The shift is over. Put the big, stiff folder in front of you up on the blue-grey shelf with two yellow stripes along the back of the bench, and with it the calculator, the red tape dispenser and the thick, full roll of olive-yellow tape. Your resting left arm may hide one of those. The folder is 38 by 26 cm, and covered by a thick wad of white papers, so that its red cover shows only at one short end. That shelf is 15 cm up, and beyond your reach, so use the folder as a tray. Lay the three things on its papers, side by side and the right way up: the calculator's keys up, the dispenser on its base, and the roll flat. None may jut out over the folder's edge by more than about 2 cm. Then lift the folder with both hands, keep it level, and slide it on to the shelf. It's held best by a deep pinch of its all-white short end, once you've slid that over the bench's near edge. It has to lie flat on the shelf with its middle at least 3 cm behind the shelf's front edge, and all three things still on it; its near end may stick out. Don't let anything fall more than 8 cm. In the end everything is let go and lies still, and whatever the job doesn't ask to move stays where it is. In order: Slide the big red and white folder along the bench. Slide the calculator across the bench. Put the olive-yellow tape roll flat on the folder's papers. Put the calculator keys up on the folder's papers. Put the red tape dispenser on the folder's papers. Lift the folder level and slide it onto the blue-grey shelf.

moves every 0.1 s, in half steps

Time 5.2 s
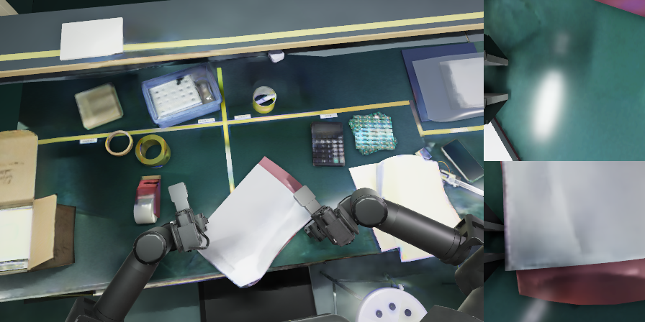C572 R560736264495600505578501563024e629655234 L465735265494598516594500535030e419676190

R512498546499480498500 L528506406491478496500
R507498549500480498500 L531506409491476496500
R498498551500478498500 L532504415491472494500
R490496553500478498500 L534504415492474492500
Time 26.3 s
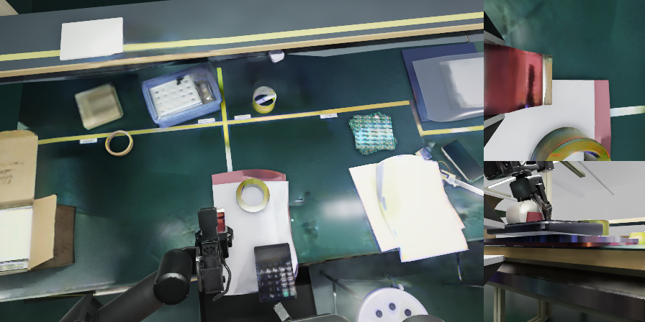C572 R530736204443499582500600501029e607668159 L482721260494589545599501511067e414672191

L573516461
L549526476
L534532485
L518528492
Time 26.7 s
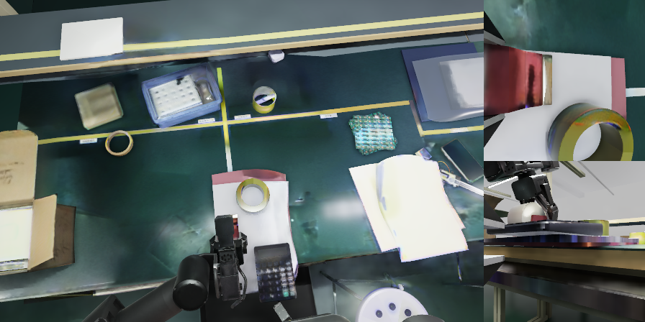C572 R530736204443499582500600501029e607668159 L493726256495590544599500511067e422678190

L514520493
L508512494498500500522
L506508493498500500522
L504506493496500499519
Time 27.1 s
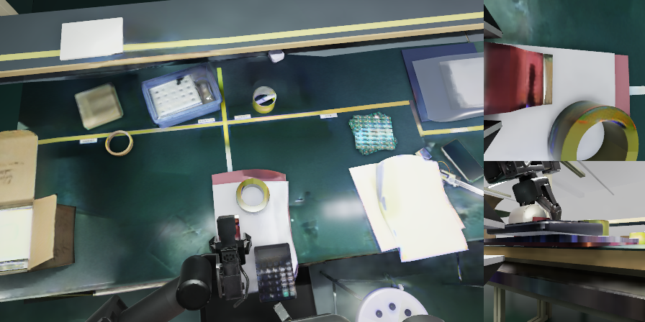C572 R530736204443499582500600501029e607668159 L494727255495590544599500511084e423679190

L504504493498500500506
L502484492502502500500
L502466490504506499500
L503442478514510493500
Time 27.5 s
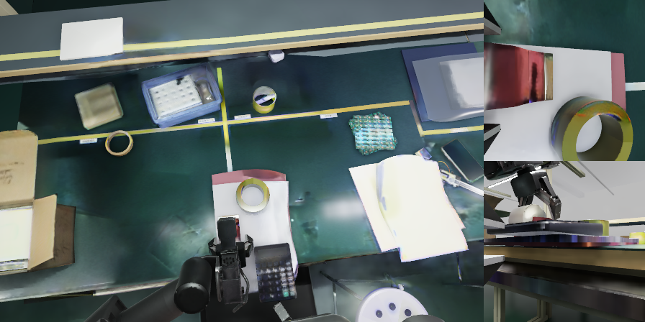C572 R530736204443499582500600501029e607668159 L494722254497588547600498508087e420676187

L501424467524512487500e460470450
L504430437532510466500e426426395
L505444415537508447500
L503470390532510440460
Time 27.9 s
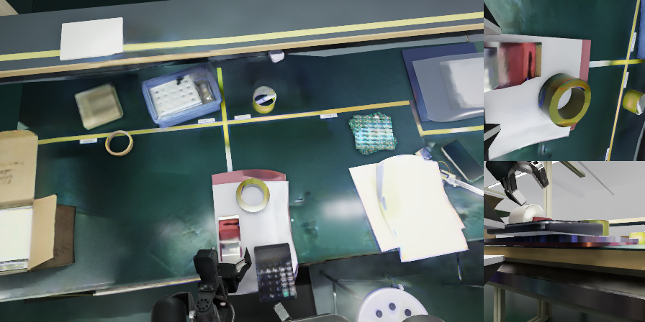C572 R530736204443499582500600501029e607668159 L495706245524567570595468498082e407661171

L505488382527510436460
L503518382519506435463
L503536388516504432482
L502550394509496434493
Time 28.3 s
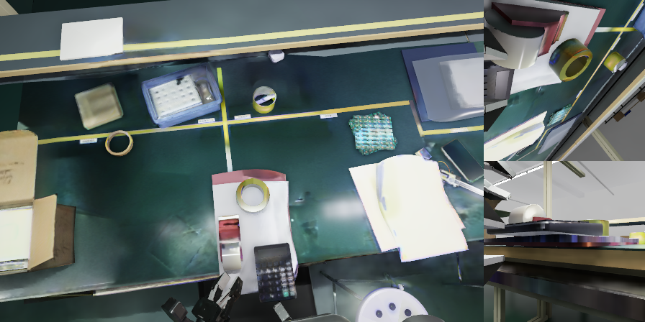C572 R530736204443499582500600501029e607668159 L497707226553532578567427485041e404649158

L504552402505488433500
L507554407501480433500e581548424
L509552416498476436500e588544432
L507534444497482460500
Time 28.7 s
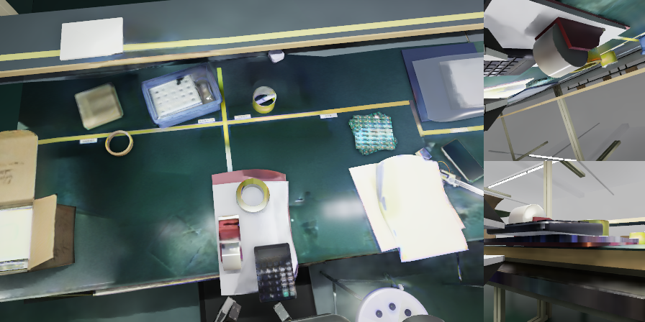C572 R530736204443499582500600501029e607668159 L498715210551506586529405489041e418658146

L509542461493480468500
L510558467493472459500
L519576478492472465500
L517584496491476475500
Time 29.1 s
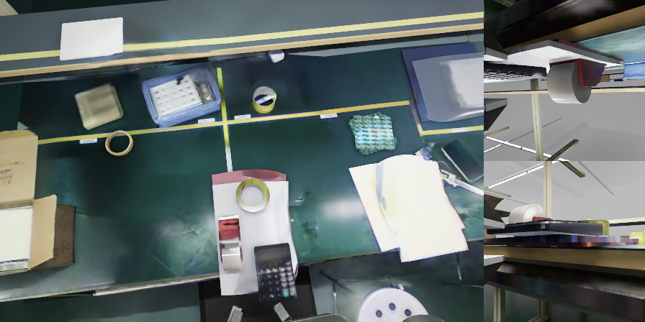C572 R530736204443499582500600501029e607668159 L500726204537499593508400496041e431665140

L511562505493482484500
L507540506496488491500
L504518501499494498500
L502506500e510498494
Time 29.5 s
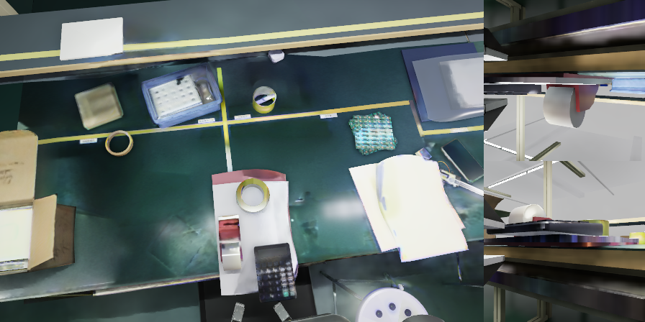C572 R530736204443500582500600501029e607668159 L501735205528500596500400500041e441670140

hold
L499502496
L501502496
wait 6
R497500512
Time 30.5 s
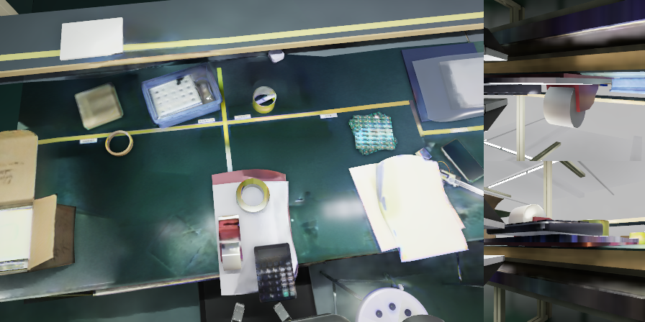C572 R530736204443500582500600500029e607668159 L501735205527500596500400500041e441669140

R497500524
R495498546 L497500514
R494498560 L495502530
R494496569 L492498552
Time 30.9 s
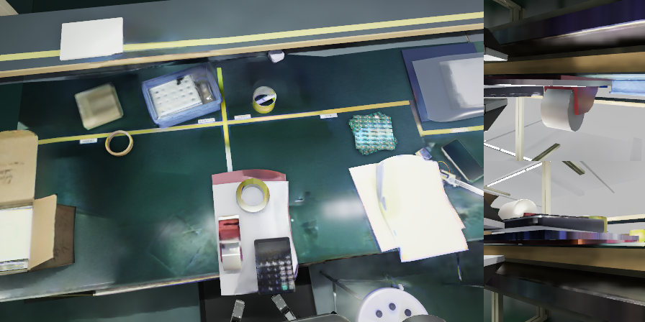C572 R528736213442501582500600499029e608670162 L501736209527501596500400501041e441670141

R496496569 L491498566
R496494563 L490496570
R496494561e502506511 L489496567
R498494543e501502504 L491496549
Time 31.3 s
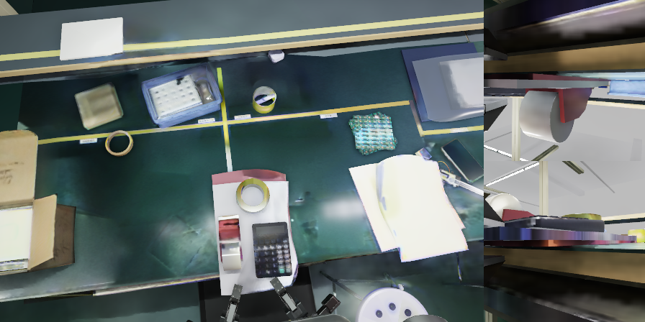C572 R527736224442500582500600500029e609672166 L500736221527501596500400501041e439672145

R501494529 L492496533
R499496512500500500470 L496498516500500500460
R500496508500500500470 L496498507500500500460
R503500505500502498481 L497498503502500500472
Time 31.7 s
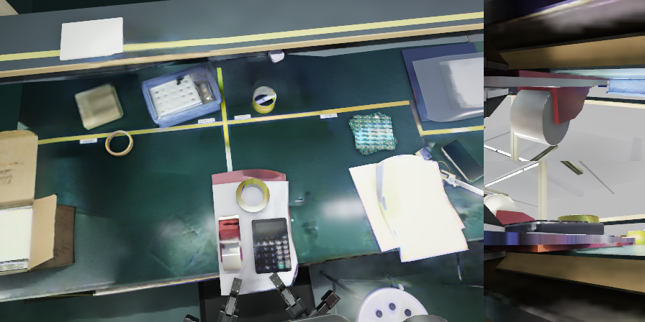C572 R527735226442500582500600500020e609672166 L499735224527500596500400500019e438673146

R503500503500502500481 L497500503500500500482
R503496505500502500481 L497498503500500500482
R503492507 L497494505502500500482e502496492
R502484509502500500490 L496484507
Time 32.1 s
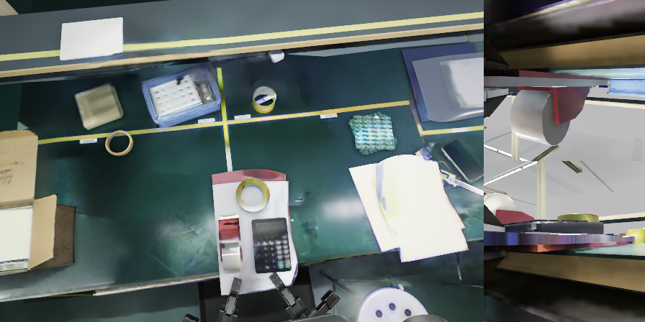C572 R527735226443501582500600499020e610671166 L499735224528501596500400501019e438673146

R501474513 L495476511
R501464515506500501490 L497466514506500499490
R500458516508502502490 L496458516508500500490
R500456516510502502490 L494456515508500502490
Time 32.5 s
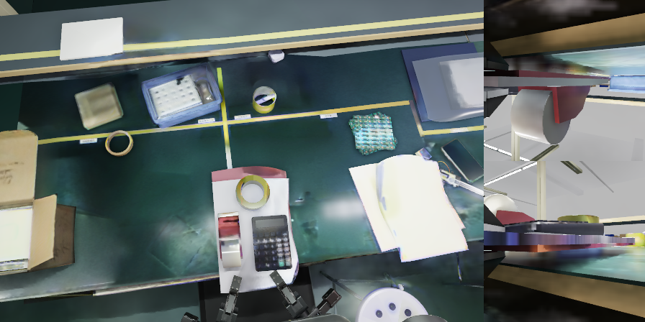C572 R527731228442500582500600499020e612670166 L499731226528500596500400500020e436671145

R500456516508500502490 L494456515508498502490
R501464515508500500490 L497466514506498499490
R502472511508502500490 L496474509506500499490
R503482507 L496482507
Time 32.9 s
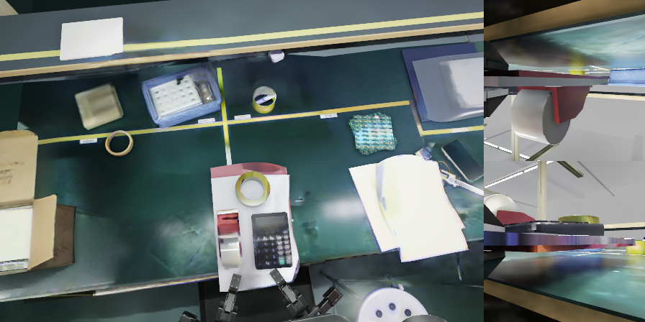C572 R526727230442499582500600501020e614669166 L499727227528499596500400499019e434670145

R503486507 L497486505
R503486507 L497488505
R503486507 L497488505
R503486507 L497488505
R503486507 L497488505
R503486507 L497488505
R503486507 L497488505
R503486507 L497488505
R503486507 L497488505
R503486507 L497488505
R503486507 L497488505
R503486507 L497488505
R501482513 L498484510
R502478519 L496480516
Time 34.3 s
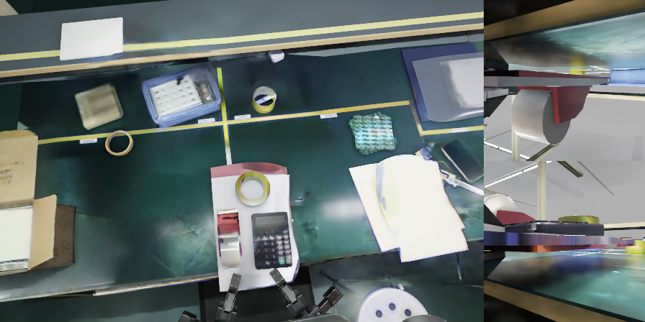C572 R526726230442500582501600501020e614669166 L499726228528500596500400500019e434670145

R500466535 L495468532506498499490
R499458549506500501490 L494458546506498499490
R497442567507500504490 L491442566508498502490
R495434577507500504490 L491434576508500502490
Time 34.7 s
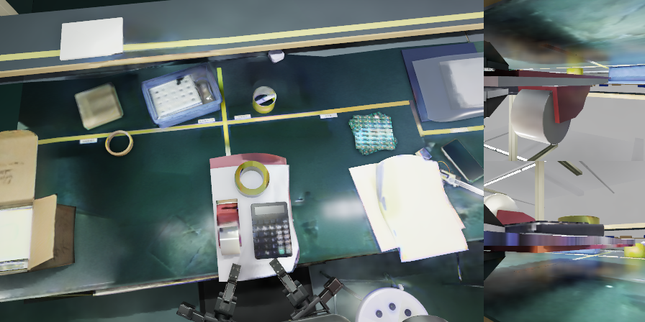C572 R526721239442501582501600500020e617669170 L498721236528501596500400501019e431670148

R493424591508502502490 L488426589508500500490
R494420599508502502490 L488422598509498498490
R492420607509502504490e506510528 L486420606511498498490e494512527
R490422613509500504490e499514531 L485422611510498500490e497516530
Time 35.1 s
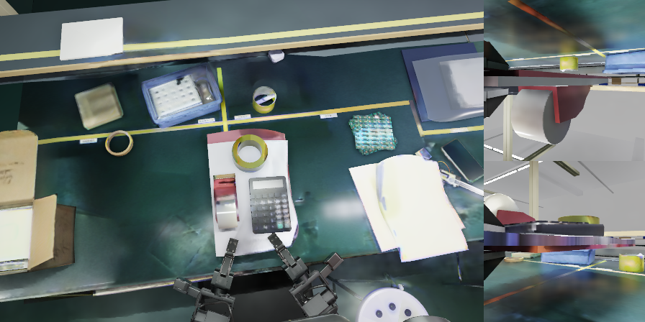C572 R524710258442501582501600499020e619670176 L496710255528501596500400501020e428672154

R491426617509502504490 L486428616508498500490
R493428619509502504490 L487430620511498498490
R490430625510502502490 L484432624511498498490
R489430627510500502490 L483432625510498500490
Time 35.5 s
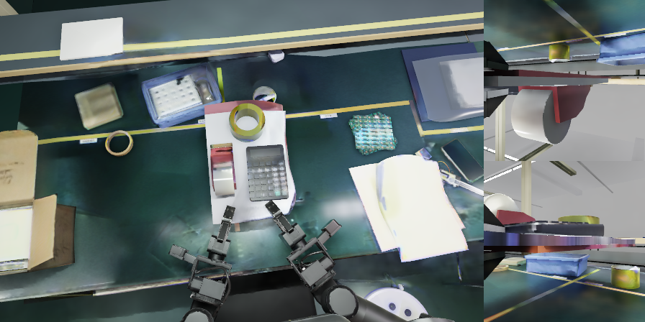C572 R522702280442502582501600499020e617675186 L494702277528501596501400501020e428677164

R489432629509500504490 L483434627510498500490e520532564
R489436627509502504490e463532561 L483438627509498498490e526532566
R489444627510502502490e455532563 L481446627509498498490
R491450627510502502490 L483450627508500500490
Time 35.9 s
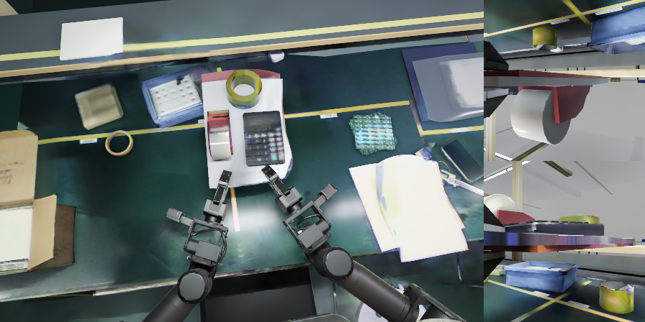C572 R519695305442501582501600500020e610681200 L492695302529501596500400501020e432683179

R489458629508500502490 L485460628508498500490
R488462631508500502490 L482464629508498500490e537516591
R488468631508502502490e443510585 L482472629508498500490e540510591
R486474630507502504490e437506586 L480476631508498500490
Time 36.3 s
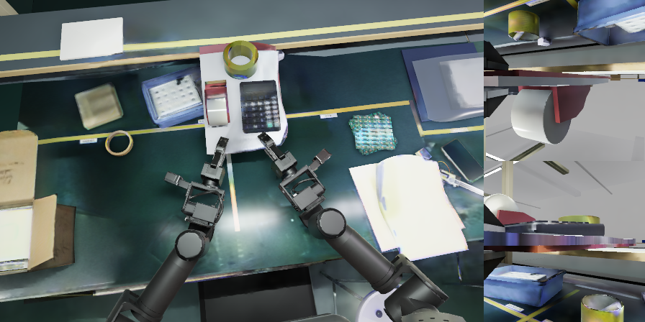C572 R517694329442501582501600500020e601683217 L489694327529500596500400500020e438685197

R488478631507502504490 L482480629506498499490
R488476633508500502490 L482478631506498499490
R488474631508500502490 L482478629508498500490
R489476629507502504490 L483478627508498500490
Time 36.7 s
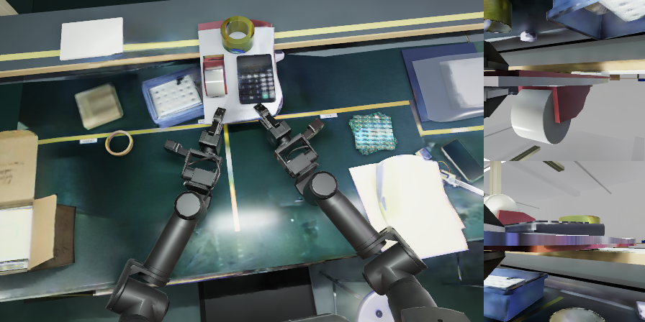C572 R515695351442500581501600501020e591680234 L487695349529500596500400500020e444683216

R488480612505502503490 L485484609
R490484598 L486486595504498501490
R493490574504502501490 L489492573502498500490
R496492561502502500490 L490496559
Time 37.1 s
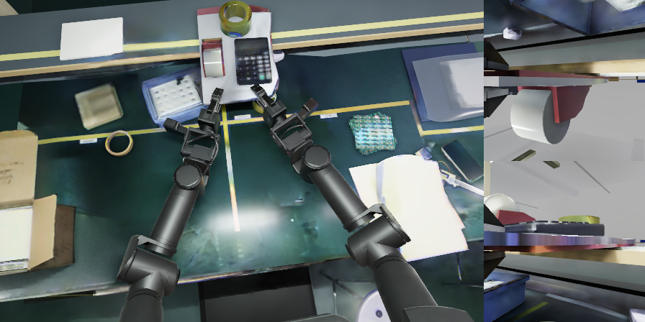C572 R513697369442500582501600500020e580671250 L485697367528500596500400500019e451674233

R497494551 L493498550502500500490
R497496547501500502490 L492500545500500500490
R498496534 L495500532
R500496525 L495500521
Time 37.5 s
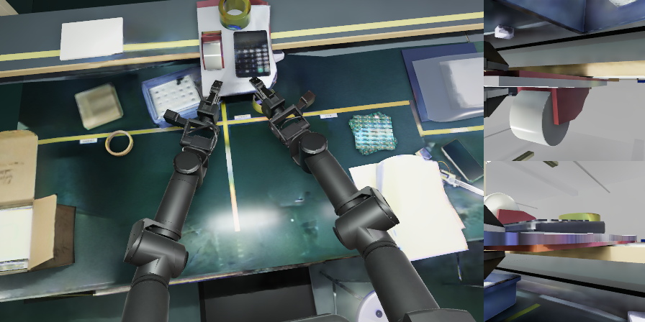C572 R512699378442500582500600500019e570661260 L484699375528500596500400500019e457666243

R501494515 L497498512
R502490509e501496504 L499494506
R503490505500502500514e511506496 L500494502
R501490502502500500514e511506496 L500494502
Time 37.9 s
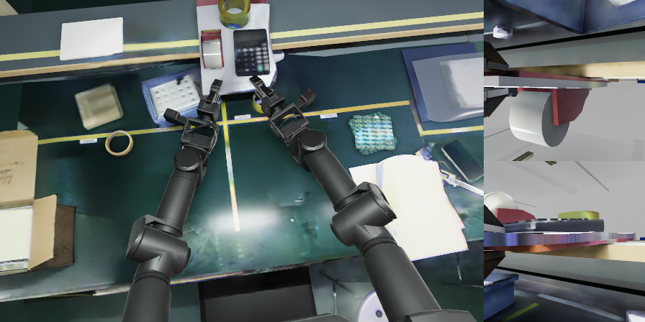C572 R512699379443501582500600499024e568659261 L484699376528500596500400500019e458664245

R502490492504500501512 L500496502
R503498480 L500496502
R504500458 L500496502e485498501
R503502443 L500496500e485498501
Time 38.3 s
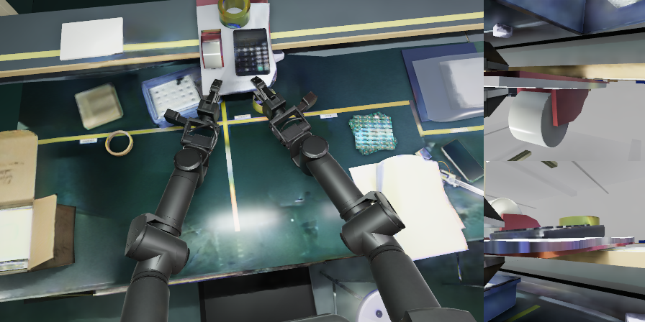C572 R513697374443500582501600501032e575666255 L484699376528500596499400500019e458663246

R493504443492504498500 L500496500
R483504451487508495500
R468498460485510493500
R466500468482512490500e502514482
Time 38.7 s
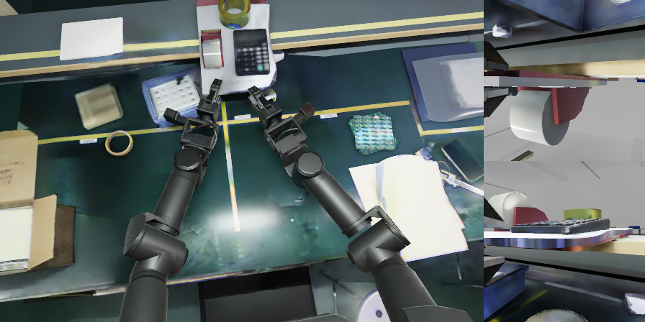C572 R510698367450511586506599490032e581674247 L484698376528500596500400500019e457663246

R467496474487508493500e501504494
R472496479493502496500
R490500490
R494500492
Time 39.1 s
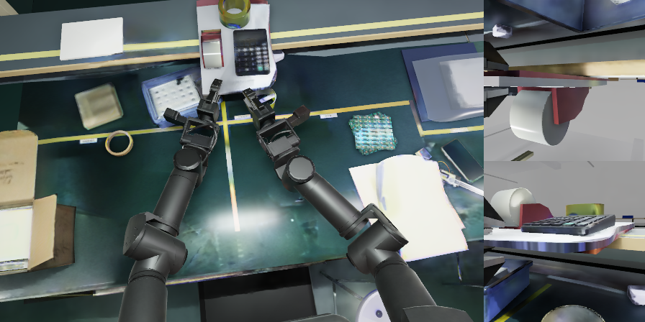C572 R507697365453517587508599486032e580674246 L484698376528500596500400500019e457663246

R495504495
R495504495
R497504493
R499502496
